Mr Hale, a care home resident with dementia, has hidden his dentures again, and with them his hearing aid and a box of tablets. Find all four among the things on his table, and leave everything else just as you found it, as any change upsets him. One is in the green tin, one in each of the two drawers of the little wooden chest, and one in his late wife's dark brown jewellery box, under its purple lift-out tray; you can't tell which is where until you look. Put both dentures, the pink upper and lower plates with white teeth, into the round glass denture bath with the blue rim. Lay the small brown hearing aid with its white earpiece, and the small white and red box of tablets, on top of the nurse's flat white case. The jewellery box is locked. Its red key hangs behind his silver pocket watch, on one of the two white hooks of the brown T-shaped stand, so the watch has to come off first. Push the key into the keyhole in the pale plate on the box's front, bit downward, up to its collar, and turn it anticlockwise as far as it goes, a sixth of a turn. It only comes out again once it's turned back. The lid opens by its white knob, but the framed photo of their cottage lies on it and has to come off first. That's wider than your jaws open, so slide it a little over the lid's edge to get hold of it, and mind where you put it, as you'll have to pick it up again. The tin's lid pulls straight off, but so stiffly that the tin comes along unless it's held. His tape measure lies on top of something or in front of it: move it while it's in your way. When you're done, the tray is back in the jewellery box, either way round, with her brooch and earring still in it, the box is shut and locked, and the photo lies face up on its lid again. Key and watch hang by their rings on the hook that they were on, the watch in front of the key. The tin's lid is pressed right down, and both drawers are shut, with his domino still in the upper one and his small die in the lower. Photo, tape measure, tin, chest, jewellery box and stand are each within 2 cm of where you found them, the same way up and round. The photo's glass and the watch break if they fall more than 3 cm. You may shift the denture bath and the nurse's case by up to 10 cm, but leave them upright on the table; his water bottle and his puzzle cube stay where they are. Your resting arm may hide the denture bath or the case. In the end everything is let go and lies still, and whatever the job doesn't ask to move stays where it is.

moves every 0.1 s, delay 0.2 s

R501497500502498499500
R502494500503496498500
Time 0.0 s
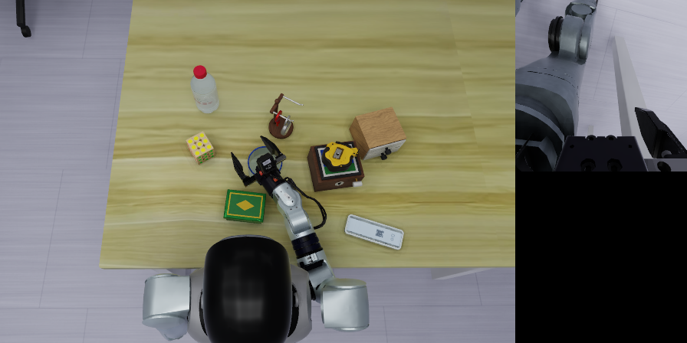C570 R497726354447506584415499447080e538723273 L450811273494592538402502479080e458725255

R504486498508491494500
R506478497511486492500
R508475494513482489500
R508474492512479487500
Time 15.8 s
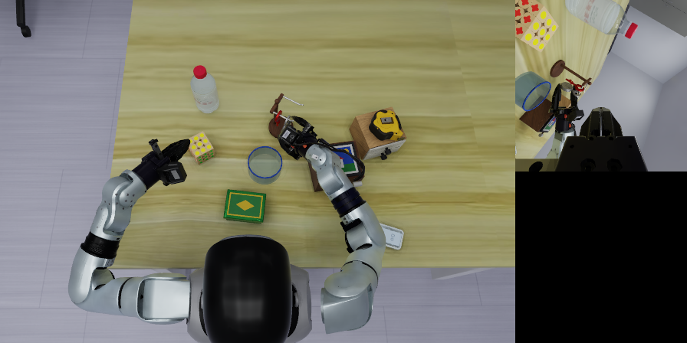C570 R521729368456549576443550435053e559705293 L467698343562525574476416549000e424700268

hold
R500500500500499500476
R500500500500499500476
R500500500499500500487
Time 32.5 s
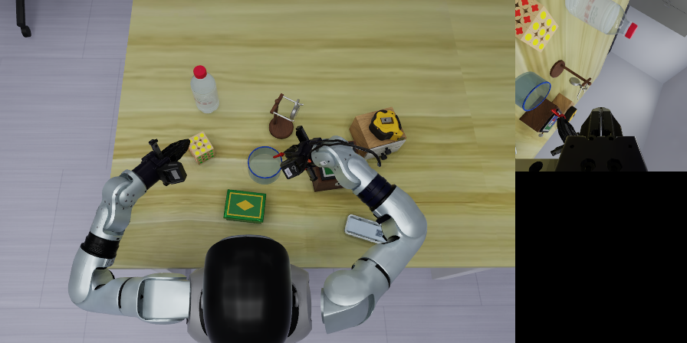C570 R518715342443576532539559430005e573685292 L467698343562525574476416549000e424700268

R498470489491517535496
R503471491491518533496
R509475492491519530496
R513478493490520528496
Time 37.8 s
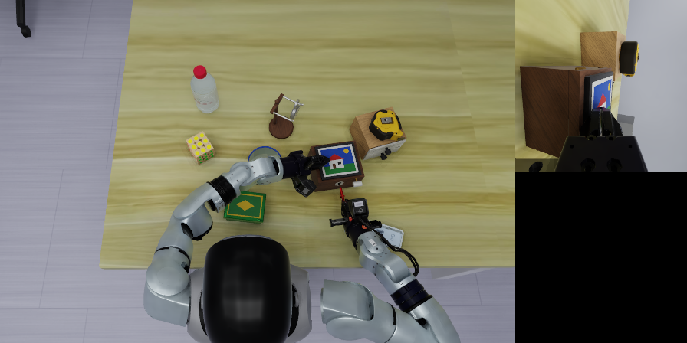C570 R555731320487555582401500484005e582693245 L546724343589533530532406510000e470703303

R500500503499501500496 L497511498498499503500
R499500506498501501496 L497511498498500503500
R499502505497500501496 L496511498498500503500
R500505503496500500496 L496511498497500503500
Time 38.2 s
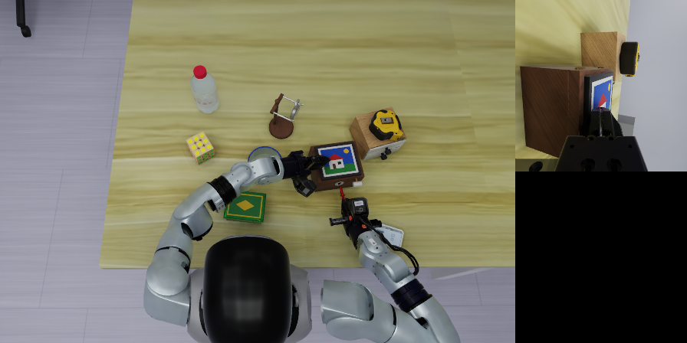C570 R555730322487554583401500485005e582693246 L546724343589534530532406510000e470703303

R500505505 L496511498497500503500
R500503505 L496511498497500503500
R500503505 L497511498498500504500
R499502506 L497510498498500504500
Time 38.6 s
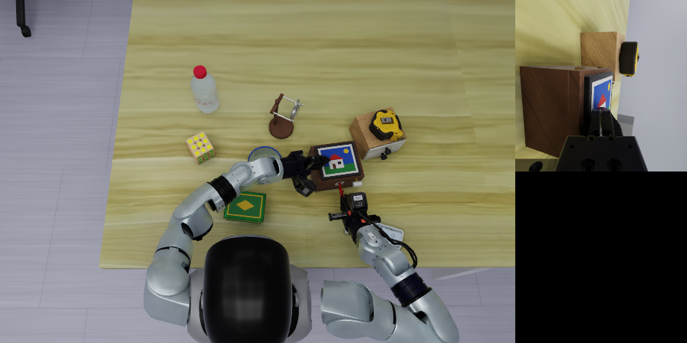C570 R555731324487556582401499485005e583694249 L546724343590533530532406510000e470703303

R499502506 L497511498498500504500
R499502506 L497510498498499503500
R499502506 L497510498498499503500
R499502505 L497510498498500503500
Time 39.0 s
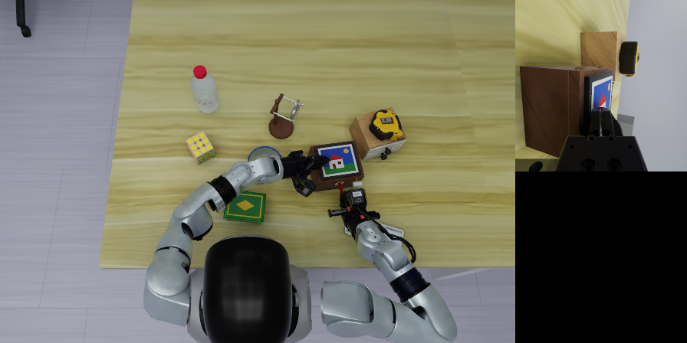C570 R555731326487556582401499485005e583695251 L546724343589533530532406510000e470703303

R499502506 L496511498498500504500
R499502507 L496511498498500504500
R499502506 L497510498498500504500
R500502505 L497510498498500503500
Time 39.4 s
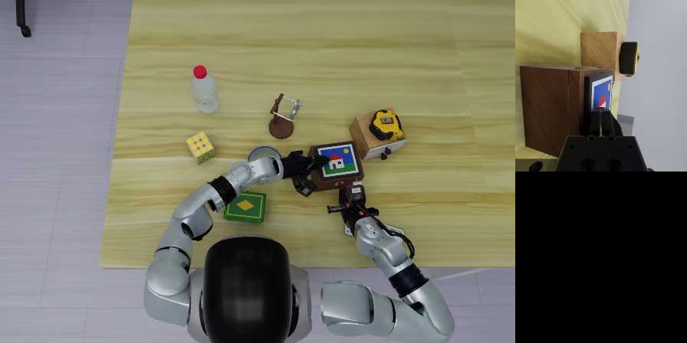C570 R554731328487556582401499485005e583696253 L546724343589533530532406510000e470703303

R499501507 L496511498498500503500
R500500500 L497511497498500503500
R500500500 L497511496498501504500
L498511496497501504500
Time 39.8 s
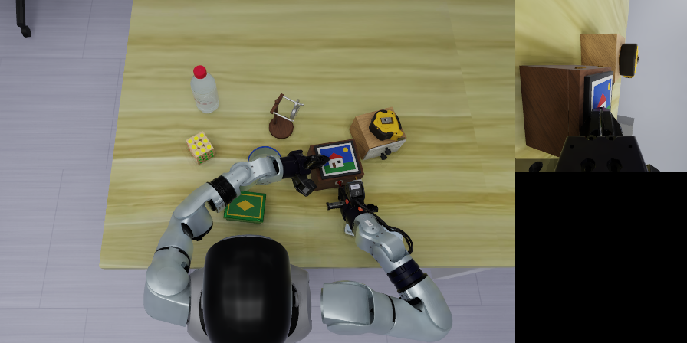C570 R554731330487557581401499485005e582697255 L546724344589533531531406510000e470703303

L498511496497501504500
L498511496497500503500
L498511496497500503500
L498510496497500503500
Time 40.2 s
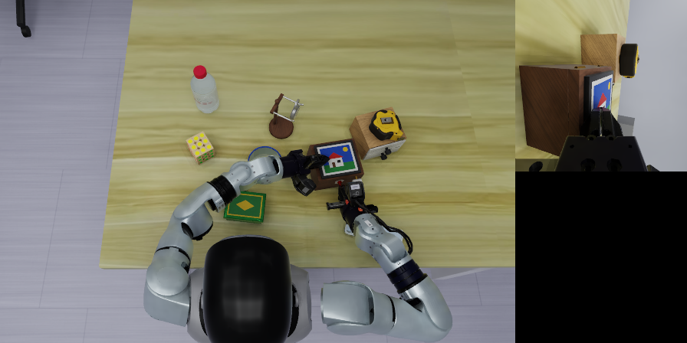C570 R554731329487557581401499485005e582697255 L546724343589533530532406510000e470702303

L498510496498501503500
L498511496498501503500
R500501501502498492496 L498511496492499501500
R500501501503497485496 L498510496487498500500
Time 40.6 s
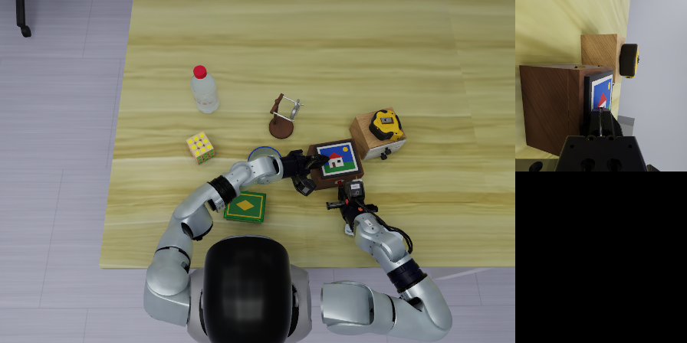C570 R554731329487557581401499485005e582697256 L546724343589533531532406510000e470703303

R500501501504497479496 L498511496483497498500
R500501500505498478496 L497511496481497498500
R499501499505499478496 L497511495481496497500
R499501499505500478496 L498511495481497497500
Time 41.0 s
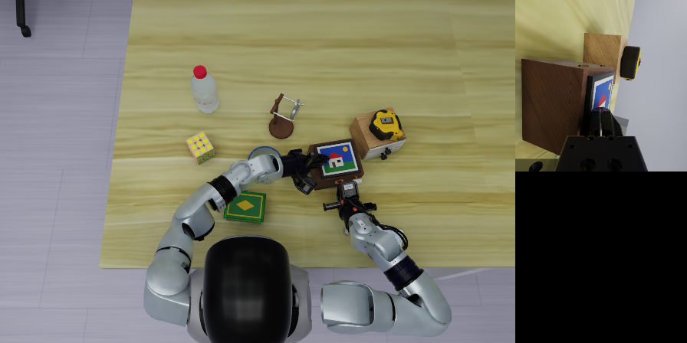C570 R554731330495556582403516483005e582697258 L546724344589534529529406521000e471703303

R499501499505500478496 L498511495481497497500
R499501499505500477496 L498512496481497498500
R499502498505500477496 L498511495481496498500
R499501499505500477496 L498512495481496498500
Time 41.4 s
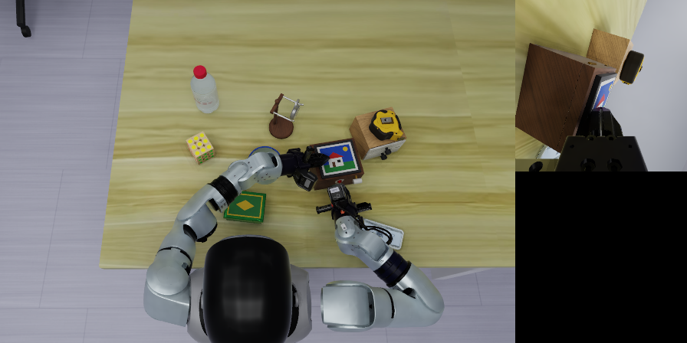C570 R553731330511551585412544484005e580701263 L546724344590533527521411542000e472703302

R499502498505500477496 L498512495487498499500
R500502498505499477496 L498512495492500501500
R500502498505499477496 L498513494495501503500
R500502499505499477496 L498513494496501503500
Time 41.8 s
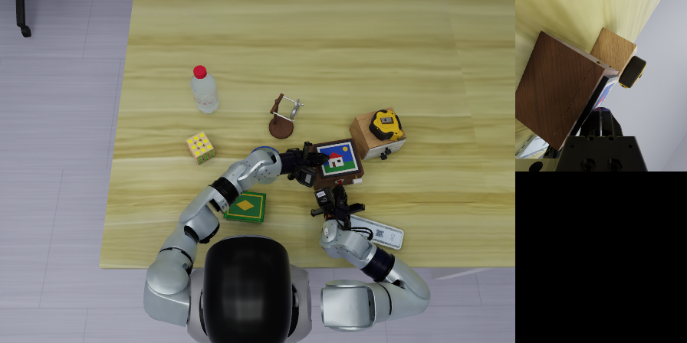C570 R553732330522544587425564487005e577705267 L546724344591533526515417553000e473704301

R500502499505500477496 L498513494496501503500
R500502498505500477496 L498512494496501503500
R500502498505500476496 L498513495496501503500
R499501499504500476496 L498513494496501503500
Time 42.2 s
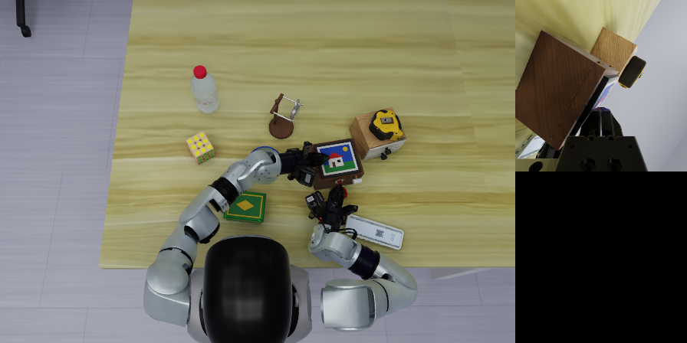C570 R553732330533530589447584492005e572710271 L546724344591533526515417553000e473704301

R500501499503499484496 L498513495496501503500
R500501499501499492496 L498512495496500504500
R499501499500499497496e498503496 L498513495496500504500
Re497504496 L498512495496501504500
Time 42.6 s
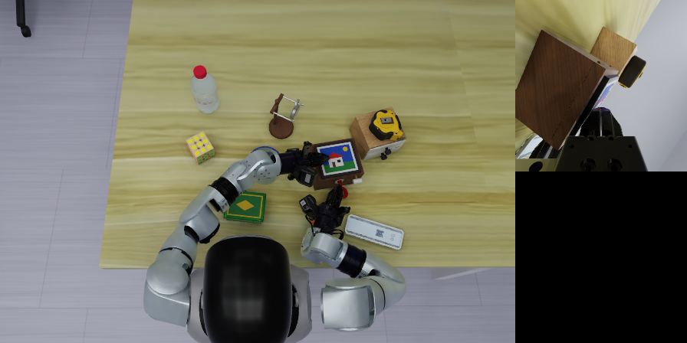C570 R553732330538521590463593494005e569713272 L546724344591533525515417554000e473704301

L498512495496501503500
L498513495496501503500
L498512495496501503500
L498513495497501503500
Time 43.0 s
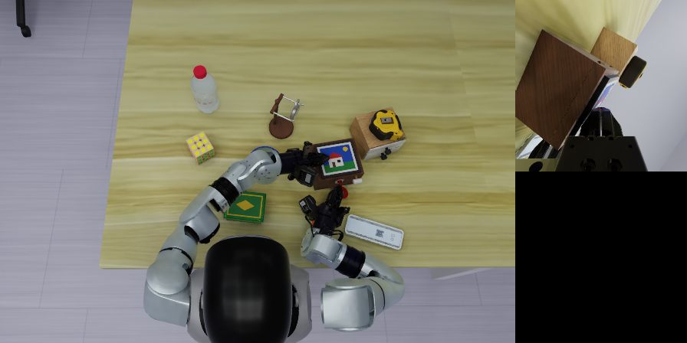C570 R553732330538520590465593494005e568713272 L546724344591533525515417554000e473704301

L498513495497500504500
L498513495497500504500
R500500499498500507496 L498512495496501503500
R501500500496500515496 L498512495497501503500
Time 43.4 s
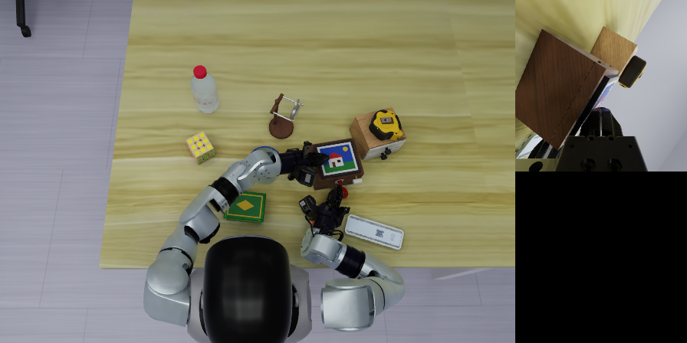C570 R553732330538520590465593494005e569713272 L546724344591533526514417554000e473704301

R500500500497500514520 L498512495497501503500
R500500500499500507520 L498512495497501504500
R498500500500500503515 L498512495496501503500
L498512495496501503500
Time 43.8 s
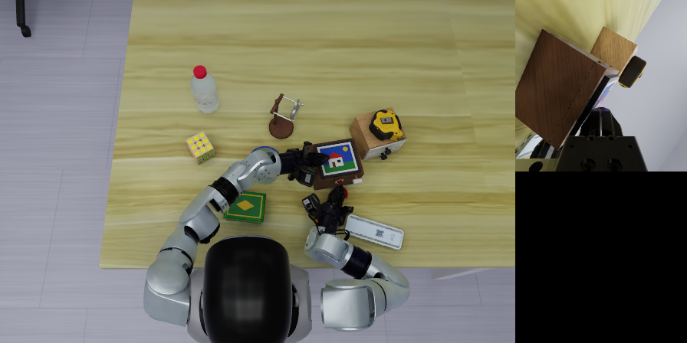C570 R553732330536527589455589491015e570712271 L546724344591533525515417554000e473704301

L498512495496501503500
R498500499 L498512495497500504500
L498513495497500504500
R494497496500497500500 L498503495497501504500
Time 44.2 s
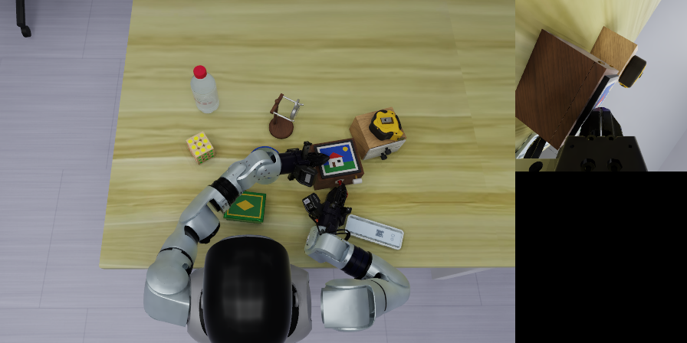C570 R553733330535528589453588491024e570712270 L546724344591533525515417554000e473704301

R490494492500495500500 L498494495497501503500
R487492489501493500500 L498485496497501502500
R486492488500492500500 L499477498
R494489494502495499476 L498478502502499498536
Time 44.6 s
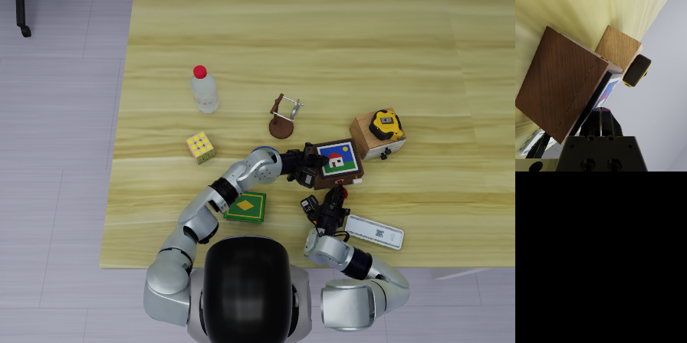C570 R551731328531527591453588490024e571712270 L545724342589539522521419555000e472704301

R503486499505499499476 L497484503506499497536
R518475508509503498489 L490487503515501497526
R527463515514505498500 L483488504522502497508
R537462525510507499500 L477491498527506499500
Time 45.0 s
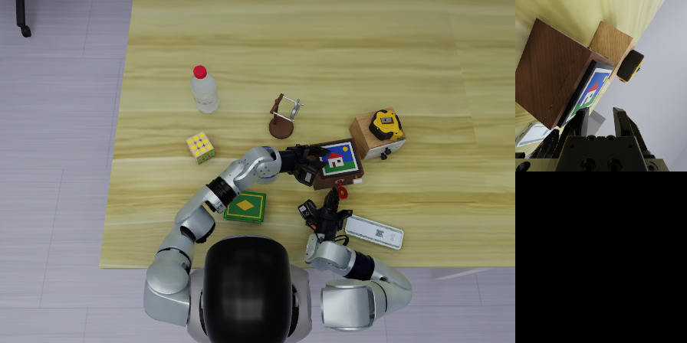C570 R550727327528524593454588491000e572710269 L544718343590536524519417553031e469705301

R542467532505509501500 L476495492529508500500
R544480533497511507500 L476504488526509501500
R544491531492512512500 L478510485521508502500
R538499527488512518500 L483515487514506503500
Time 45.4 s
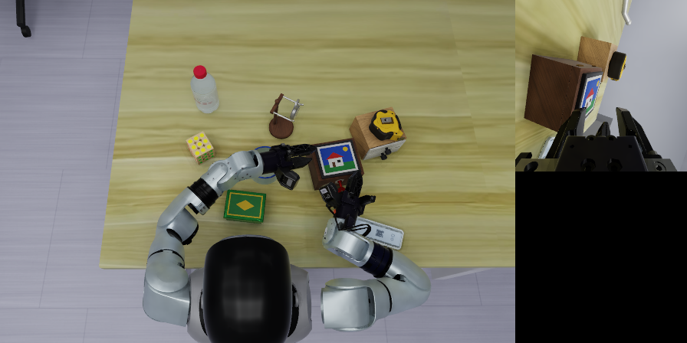C570 R565715336538516591455589503000e578702271 L534718343592526530521404521035e460707300

R533501523487512523500 L487515489510504503500
R523503519487510528500 L492511493506502502500
R517503515488509532500 L494508496504501501500
R505501513490506535500 L498502498
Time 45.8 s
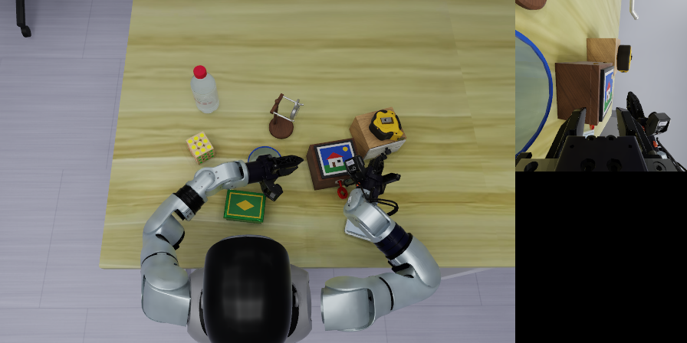C570 R576716344541540582434575497000e580696275 L528725340592527529526404507035e454708297

R498499512492504537500
R488496511494500538500
R483494509495498538500
R481494506497497533500
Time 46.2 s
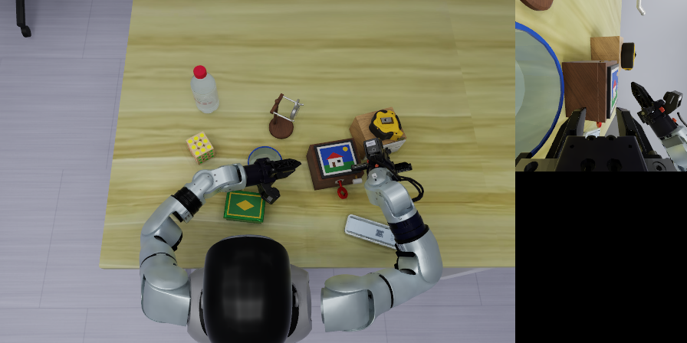C570 R576717347525561575411545494000e580693277 L527726339592527528527404505035e453709297

R481495504497496529500
R484500501498495520500
R487506498498495513500
R492506497499496506500
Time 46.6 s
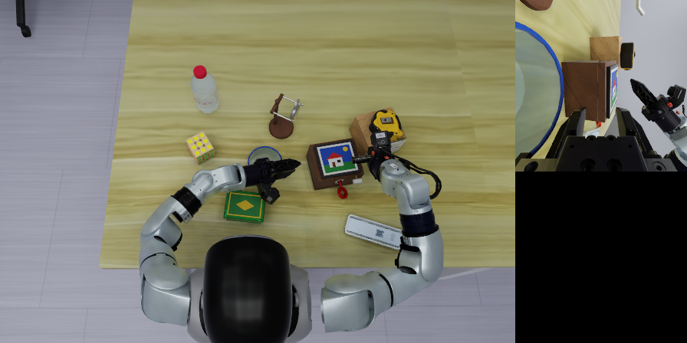C570 R569718349495569572401506487000e580692278 L527725339592526528526404504035e453709297

R496506497499497502500
R499502499
R501499501
R503497502
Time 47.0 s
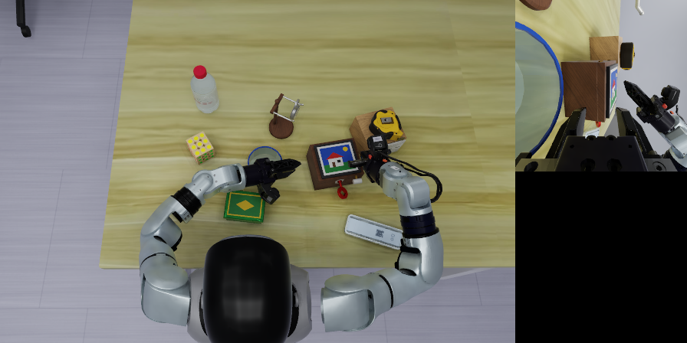C570 R566721347487571570402500482000e580693277 L527725339592526528526404504035e453709297

R503496503
R503496503
R503496502
R503496502
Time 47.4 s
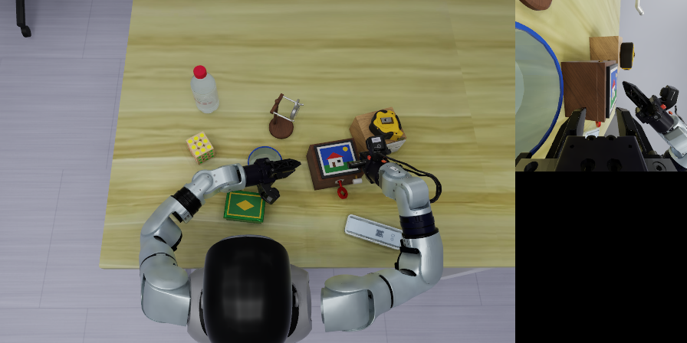C570 R565722347487571569402500482000e580693277 L527725339592526528526404504035e453709297

R502497502
R501497502
R501498501
hold
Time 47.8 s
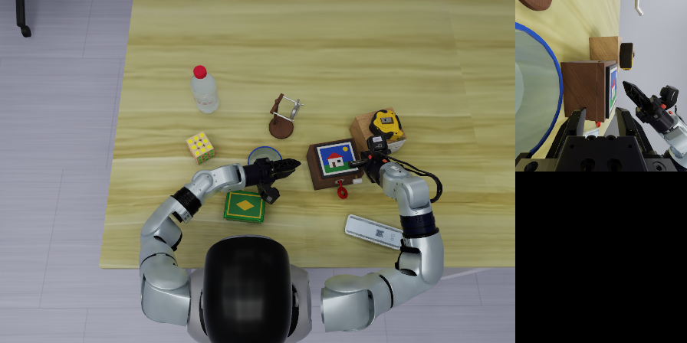C570 R566721347487571570402500482000e581693277 L527725339592526528526403504035e453709297

hold
hold
hold
R500506500
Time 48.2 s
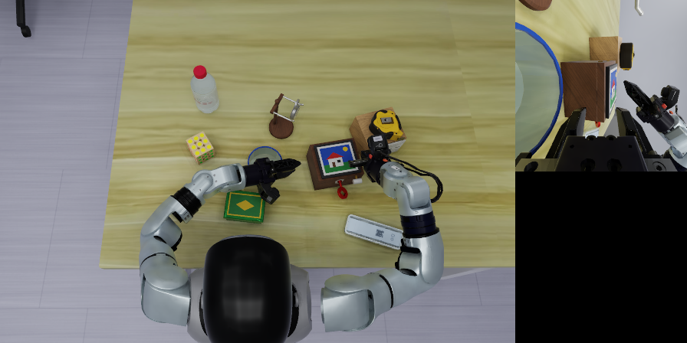C570 R566721347487570570402500482000e581693277 L527725339592526528526403504035e453709297

R500512500
R496514499
R492514498
R487509497
R485505496
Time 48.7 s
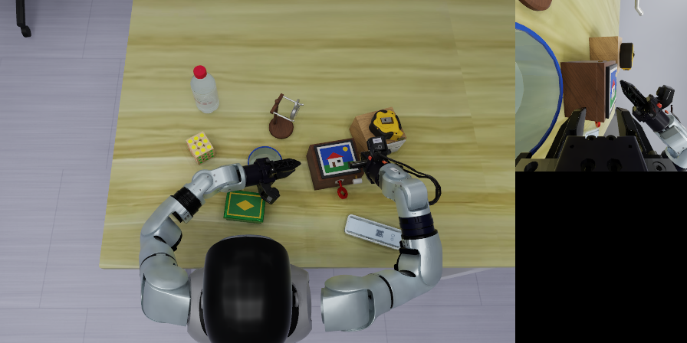C570 R566724348488570571401500483000e580694277 L527725339592526528526403504035e453709297

R482504494
R480503493
R479504493
R479504492498498502500
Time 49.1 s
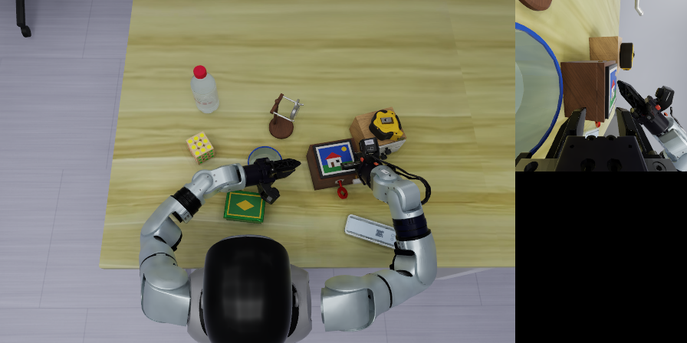C570 R562724347490569572401502484000e579697277 L527725339592526528526403504035e453709297

R484504493498498502500
R490504495498498501500
R501499498
R507494499
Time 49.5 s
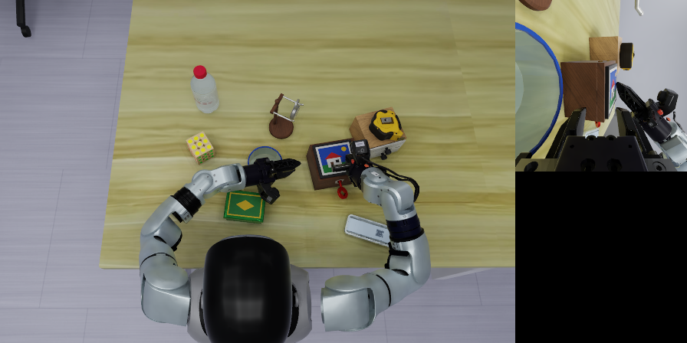C570 R557724346489569572401501484000e578698278 L527725339592526528526403504035e453709296

R512490501
R514488502
R509493501
R504498500
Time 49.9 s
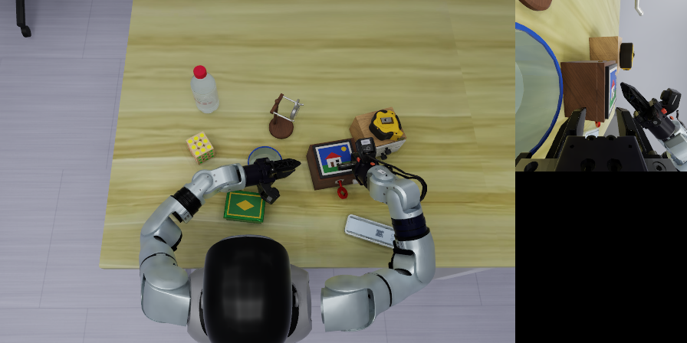C570 R561722346488569571401501483000e579696278 L527725339592526528526403504035e453709296

hold
hold
hold
R502505502
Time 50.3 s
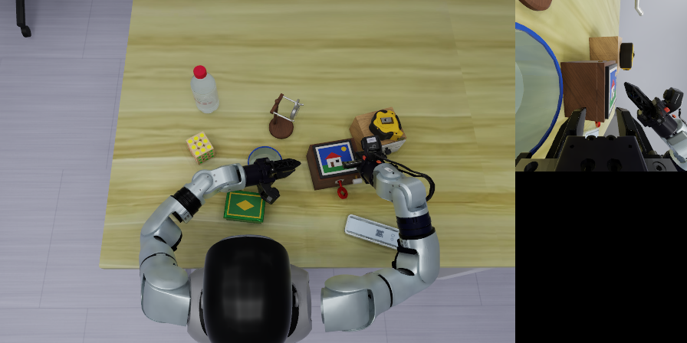C570 R563720347488570571402500483000e580695278 L527725339592526528526403504035e453709296

R505511503
R505513503
R504514501
R501512500
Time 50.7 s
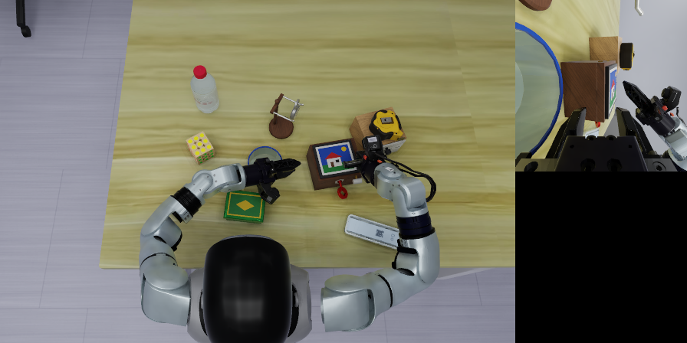C570 R564722347488570571402500483000e580695277 L527725339592526528526403505035e453709296

R500512499
R498509499
R498506499
R498504499
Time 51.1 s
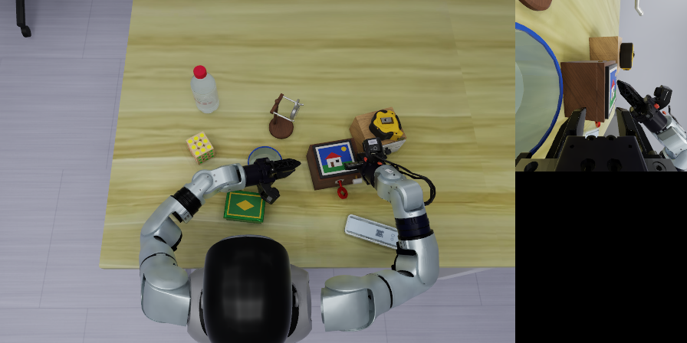C570 R565725348488570571401501483000e580696277 L527725339592526528526403505035e453709296

R498503499
R498504499
R498504499
R499503499
R499503498
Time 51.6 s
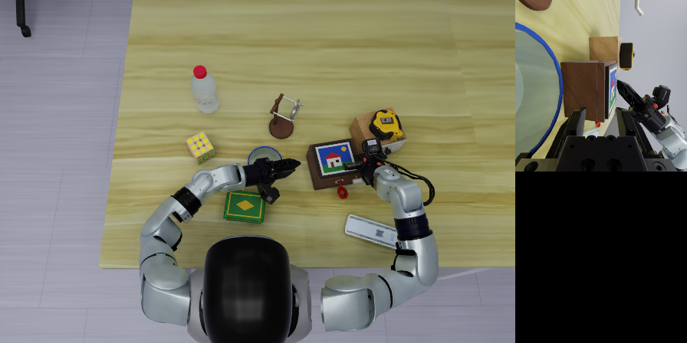C570 R564726348488569571401501483000e580696276 L527725339592526528526403505035e453709296

R499502498
R499502498
R499502498
R499502498
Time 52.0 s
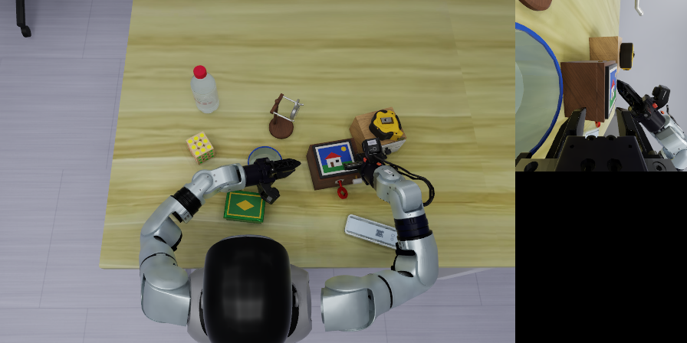C570 R564726348488569571401501483000e580696276 L527725339592526528526403505035e453709296

R499502499
R500502499
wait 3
R499501499499493500500
R500500499498485500500
R501500500497480499500
R502500501497480498500
R503499502498480498500
R504499501499480498500
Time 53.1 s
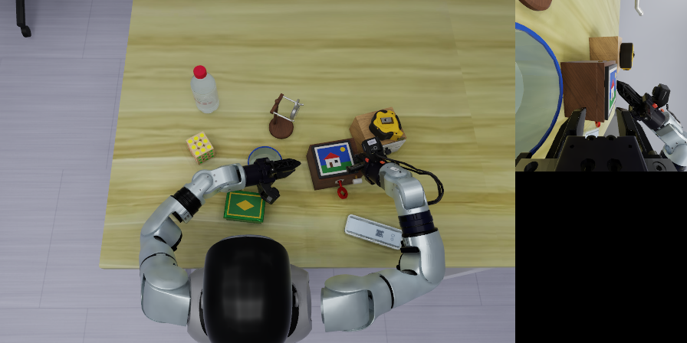C570 R563726347475571565406499465000e581692277 L527725339592526528526403505035e453709296

R501499500500488498500
R497499500501495497500
R493499499
R489499498
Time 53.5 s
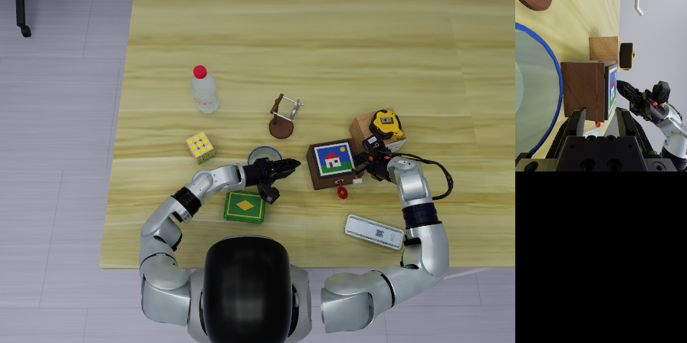C570 R563726347463573558415498447000e581688279 L527725339592526528526403505035e453709296

R487498498
R485498497
R486499497
R486499497
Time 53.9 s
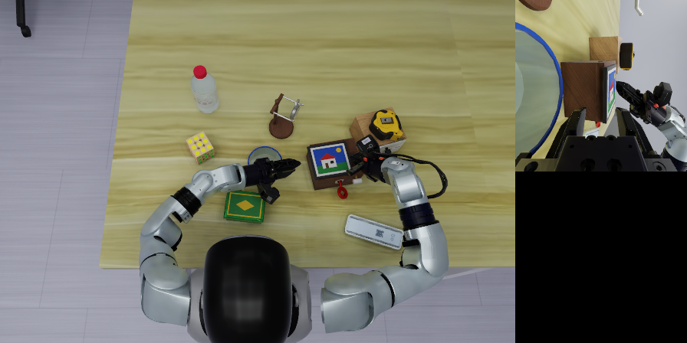C570 R560726347465574558415501447000e581689279 L527725339592526528526403505035e453709296

R490498499
R494498500
R503494502
R510489503
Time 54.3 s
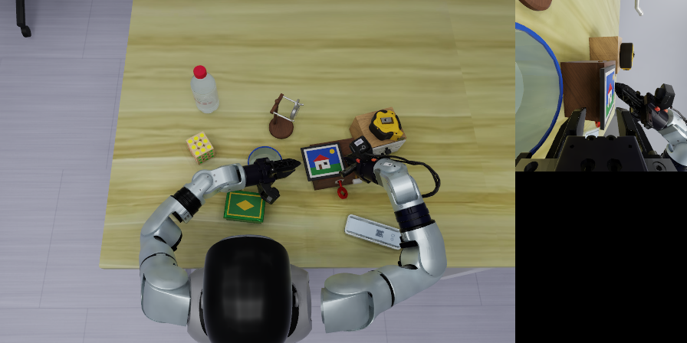C570 R556726346465574558415501447000e581689279 L527725339592526528526403505035e453709296

R516484505
R520480509503501500500
R514482509504501499500
R508488508504501499500
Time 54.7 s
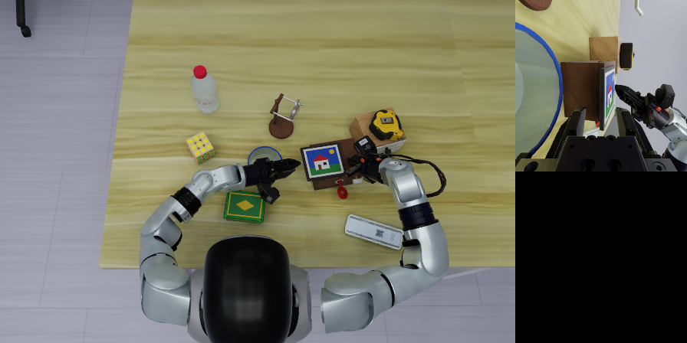C570 R560724345463575555416497446000e581688279 L527725339592526528526403505035e453709296

R504490507504500499500
R504490507505501499500
R504490507505501499500
R503490507505501499500
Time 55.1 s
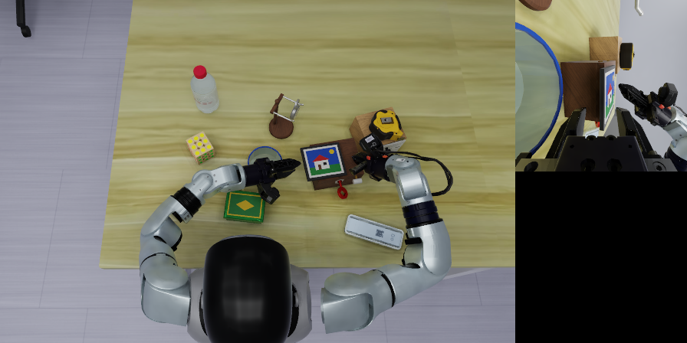C570 R561723345462575554416496447000e581686280 L527725339592526528526403505035e453709296

R502491506504500499500
R502494504
R501497502
R501499501
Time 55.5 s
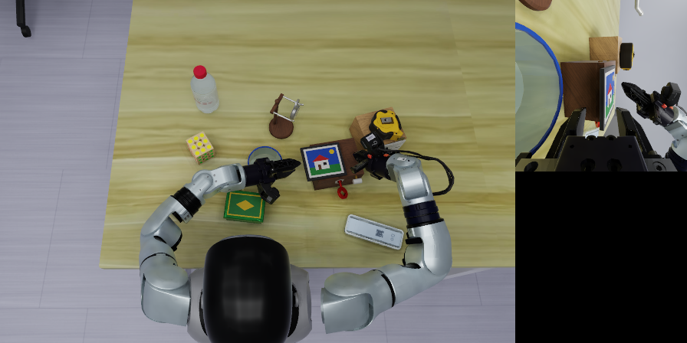C570 R561721346463574556416499446000e581686280 L527725339592526528526403505036e453709296

hold
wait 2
L506501502
L511501504
L514502506
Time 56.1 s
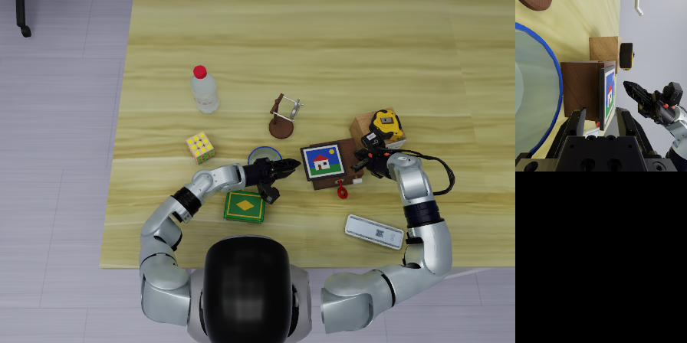C570 R561721347463573557416500446000e581686280 L528725339592526528525403505036e454709297

L515503505
L515503505
L514503506
L513502505501501501500
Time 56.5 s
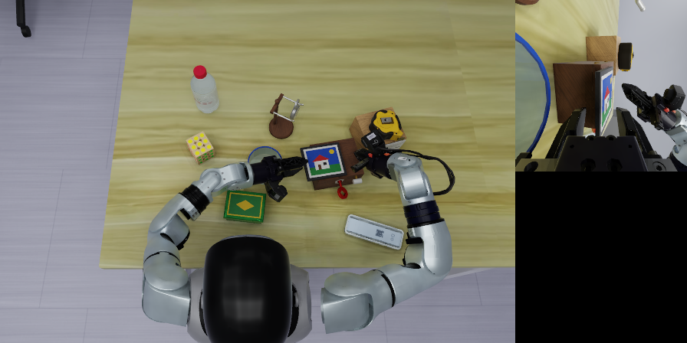C570 R561721347463573557416500446000e581686280 L533725341593525528525403505036e458708298

L511501504
L507498502
L505494501
L504491500
